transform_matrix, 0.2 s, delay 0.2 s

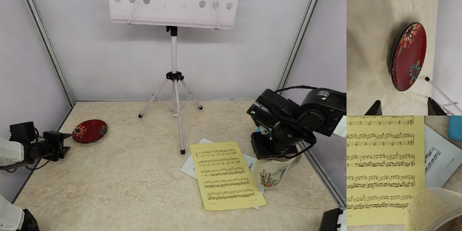R 199 -244 206, 40 3 -92, 10 -100 1, 9. L 377 439 75, 81 -22 -55, 53 -14 84, 47. Camera -181 6 666, 77 1 -64, 0 -100 -1
right matrix: 0.912 0.098 0.397 0.199 0.095 -0.995 0.029 -0.244 0.398 0.011 -0.917 0.206; gripper: 0.009
left matrix: 0.262 0.531 0.806 0.377 0.965 -0.139 -0.222 0.439 -0.005 0.836 -0.549 0.075; gripper: 0.047

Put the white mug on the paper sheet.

right matrix: 0.866 0.170 0.470 0.202 0.157 -0.985 0.068 -0.177 0.475 0.015 -0.880 0.231; gripper: 0.000
left matrix: 0.261 0.532 0.805 0.377 0.965 -0.139 -0.221 0.439 -0.006 0.835 -0.550 0.074
